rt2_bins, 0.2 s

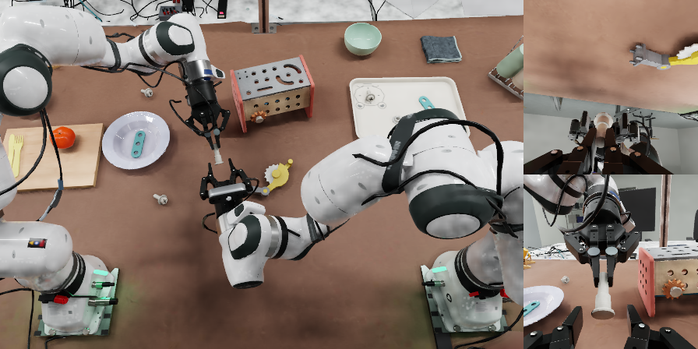R 283 130 152, 96 24 -16, 23 -97 -2, 52. L 333 144 181, -84 -23 -49, 29 -96 -4, 12. Camera -188 -2 1049, 44 2 -90, -1 -100 -2

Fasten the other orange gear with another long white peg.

0 128 128 128 128 127 128 107 128 128 128 128 128 128 254
